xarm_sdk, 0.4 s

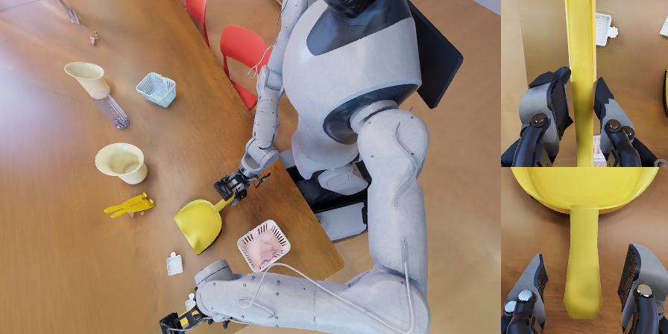R 350 101 72, 63 29 -72, 43 -90 1, 69. L 486 435 167, 35 12 -93, 28 -96 -2, 20. Camera 335 412 969, -11 -42 -90, -97 25 0
right.set_servo_cartesian([349.8, 100.9, 71.8, 179.2, -43.5, 25.9])
right.set_gripper_position(485)
left.set_servo_cartesian([486.4, 435.0, 166.9, -179.1, -21.8, 16.2])
left.set_gripper_position(139)

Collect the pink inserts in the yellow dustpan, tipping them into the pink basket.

right.set_servo_cartesian([348.6, 33.4, 122.4, 180.0, -45.6, 26.2])
right.set_gripper_position(495)
left.set_servo_cartesian([467.2, 350.0, 145.8, -179.6, -25.2, 20.3])
left.set_gripper_position(0)
